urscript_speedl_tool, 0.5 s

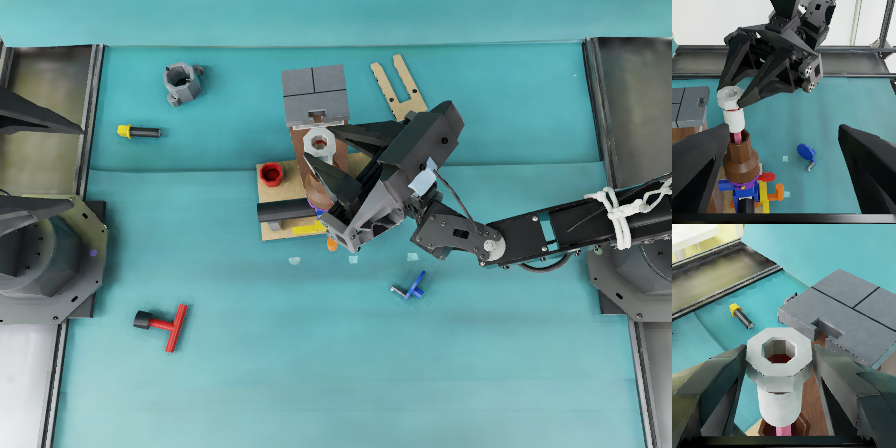R -24 507 226, -77 23 60, 62 3 78, 33. L -233 380 156, 99 14 0, 0 -1 -100, 59. Camera 784, -2 96 26, 100 2 0

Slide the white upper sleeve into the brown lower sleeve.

speedl(in_tool([-0.013, 0.002, 0.003, 0.02, 0.02, 0.01]), a=5) # right
rq_move(255) # right
speedl(in_tool([0.000, 0.000, 0.000, 0.00, 0.00, 0.00]), a=5) # left
rq_move(27) # left
